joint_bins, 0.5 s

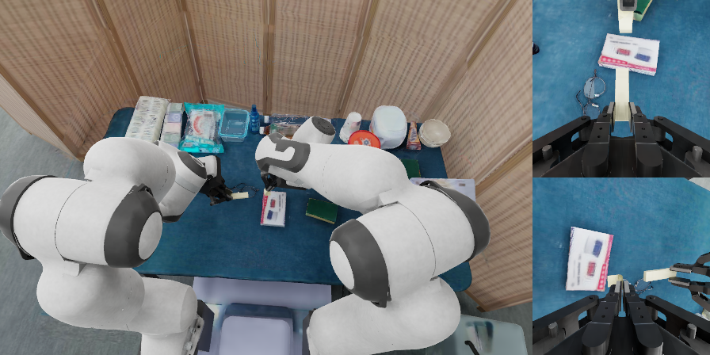R joints 17 -1 6 -145 39 143 117, 411 -15 162, -7 39 -92, -16 91 39, 3. L joints -1 -3 -7 -156 -65 146 84, 392 128 118, 9 -52 -85, -98 -18 1, 16. Camera -94 -31 1104, 49 3 -87, 7 -100 1

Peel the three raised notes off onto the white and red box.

128 145 126 125 145 142 104 0 128 128 128 128 128 128 128 0
